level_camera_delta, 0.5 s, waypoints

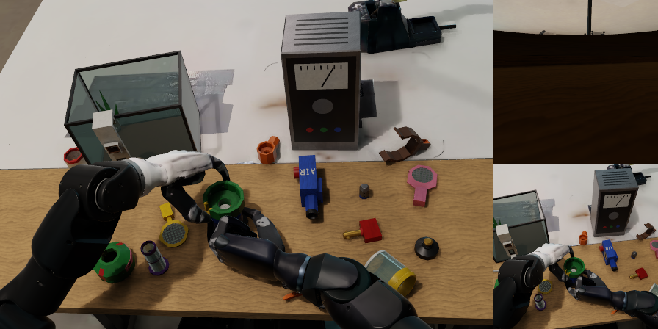R -129 678 463, -36 21 91, -93 0 -37, 47, tips -18 69 182, -20 138 190, -26 87 129, -44 91 126, -64 96 121. L -141 637 467, 44 88 -20, 42 0 91, 59, tips 9 84 159, 9 169 163, 19 114 109, 37 109 105, 54 114 103. Camera 710, -11 76 64, 99 14 0

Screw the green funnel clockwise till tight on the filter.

R498514492497498498453t500500500i500500500 L503501501500525499456i500500500r500500500
